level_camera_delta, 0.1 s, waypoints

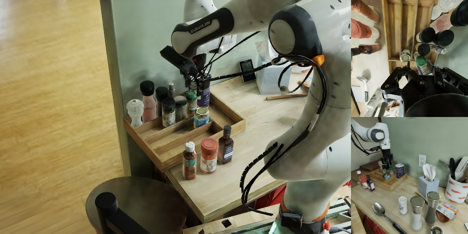R 57 827 1097, -2 100 1, -60 -2 80, 61. Camera 984, 0 66 75, 100 1 0

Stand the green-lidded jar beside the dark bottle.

R494504517499499498499
